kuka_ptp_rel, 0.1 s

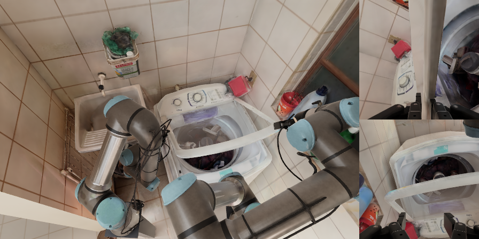R joints 27 -129 108 -77 -65 -69, 323 -395 1084, 43 7 -90, -15 99 1, 62. L joints 57 -45 149 -264 -97 -107, 464 113 754, 71 -62 -35, -47 -4 -88, 15. Camera -105 14 1737, 56 2 -83, 4 -100 0

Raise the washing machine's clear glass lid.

R: GRIP(62.5)
L: PTP_REL {A1 -1.09, A2 2.50, A3 -0.12, A4 -3.13, A5 1.47, A6 0.71}
